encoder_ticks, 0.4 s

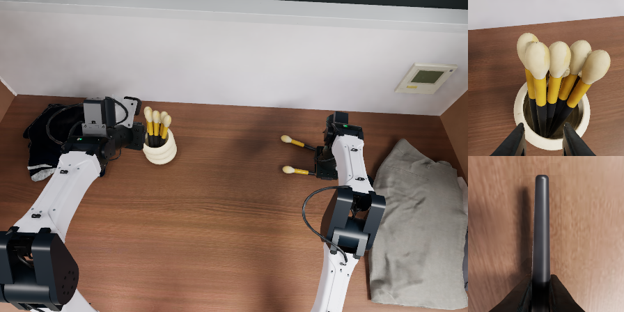R joints -8 144 126 -70 2 86, 489 -324 25, 3 -3 -100, -100 7 -3, 11. L joints 0 107 88 -27 10 5, 516 228 190, 68 -16 -71, -16 -99 6, 26. Camera 65 -45 903, 47 0 -88, 5 -100 2
1955,3691,3483,1255,2067,3026,11,2048,3266,3047,1744,2156,2103,26

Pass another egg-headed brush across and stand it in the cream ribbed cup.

1980,3668,3605,1130,1978,3036,0,2027,3146,2908,1828,2218,1956,40
